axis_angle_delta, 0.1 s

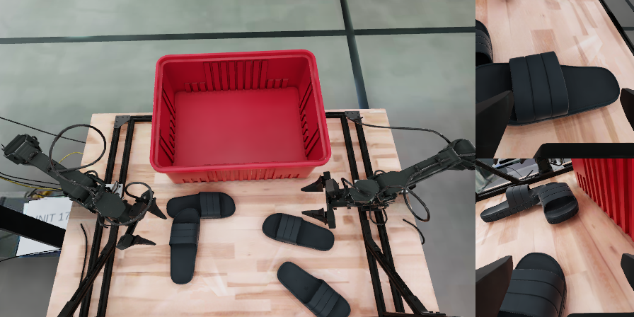R -22 -209 118, 4 94 -34, 96 -14 -26, 80. L -108 246 140, -32 -74 -60, -95 24 20, 80. Camera -299 1 1033, 43 0 -90, -2 -100 -1

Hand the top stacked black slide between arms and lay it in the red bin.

left position: 0.7 0.3 -1.0; rotation: 0.54 -0.72 0.44 10.9
